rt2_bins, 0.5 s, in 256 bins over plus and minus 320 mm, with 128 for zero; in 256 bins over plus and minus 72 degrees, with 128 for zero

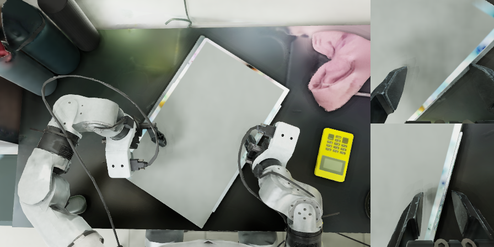R 246 -107 28, 63 12 -77, -27 -90 -35, 37. L 234 135 49, -20 -29 -94, 0 95 -30, 81. Camera 154 -4 847, 15 6 -99, 1 -100 -6

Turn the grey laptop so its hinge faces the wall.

0 132 134 131 130 123 133 144 123 127 127 126 131 124 1
